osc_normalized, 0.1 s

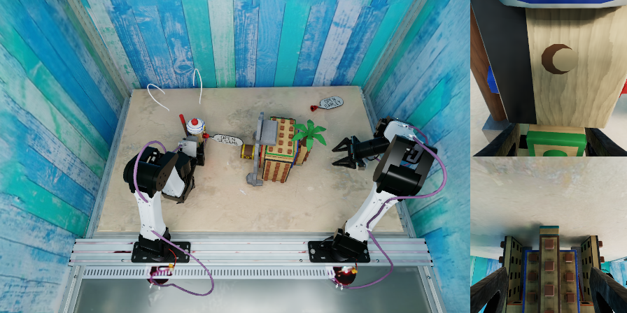R 331 -335 82, 12 71 -69, -99 16 0, 57. L 414 204 60, 97 -17 -18, -17 -98 1, 47. Camera -152 25 943, 49 2 -87, 0 -100 -2

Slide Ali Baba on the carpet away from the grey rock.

[0.000, 0.000, 0.000, 0.000, 0.000, 0.000, -0.28, 0.000, 0.000, 0.000, 0.005, -0.001, 0.000, -0.06]
